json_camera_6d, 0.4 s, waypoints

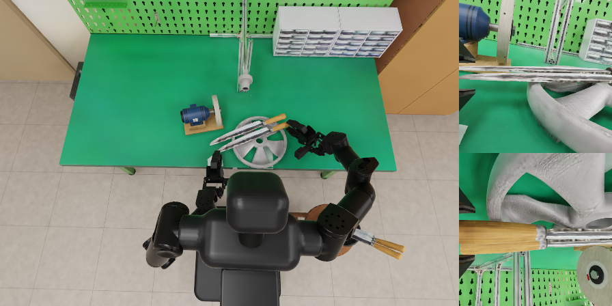R 317 -147 1334, -67 -52 54, -18 -59 -79, 46. L -59 8 1300, 12 -81 57, 17 58 79, 30. Camera 1283, -1 -32 -95
{"right": {"position": [0.317, -0.147, 1.334], "rotation": [-0.722, 0.622, -0.301, -0.179, -0.589, -0.788], "gripper": 0.046}, "left": {"position": [-0.059, 0.008, 1.300], "rotation": [0.977, 0.001, -0.213, 0.172, 0.584, 0.793], "gripper": 0.030}}

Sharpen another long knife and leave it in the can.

{"right": {"position": [0.301, -0.157, 1.348], "rotation": [-0.722, 0.622, -0.303, -0.178, -0.590, -0.787], "gripper": 0.042}, "left": {"position": [-0.056, -0.012, 1.312], "rotation": [0.977, 0.000, -0.212, 0.172, 0.581, 0.795], "gripper": 0.026}}
